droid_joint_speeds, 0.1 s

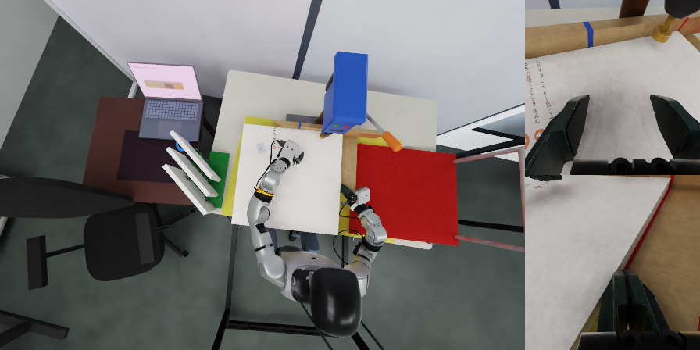R joints -26 -36 -17 -32 46 76 13, 329 -138 110, 75 49 -44, 50 -86 -11, 0. L joints -76 38 -25 32 -60 57 -3, 458 83 141, 71 -44 -54, -42 -89 18, 61. Camera 234 196 884, 13 2 -99, 12 -99 0

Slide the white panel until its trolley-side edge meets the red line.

[0.03, -0.15, 0.05, 0.07, 0.14, -0.15, -0.04, 1.00, 0.01, 0.00, 0.00, -0.02, -0.01, 0.00, 0.01, 0.25]
